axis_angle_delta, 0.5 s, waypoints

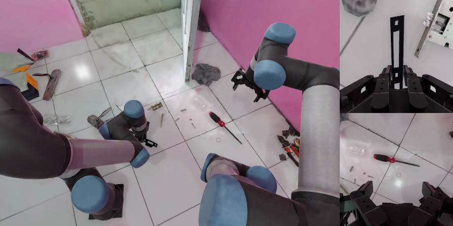R 332 -307 314, -1 2 -100, -68 -74 -1, 85. L 293 147 24, 0 0 -100, 87 -50 0, 21. Camera -122 30 956, 51 -3 -86, -6 -100 0

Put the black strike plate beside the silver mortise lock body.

right position: 0.0 0.0 0.0
left position: -0.1 0.1 0.1; rotation: 0.93 0.36 -0.07 0.2; gripper: 6.1
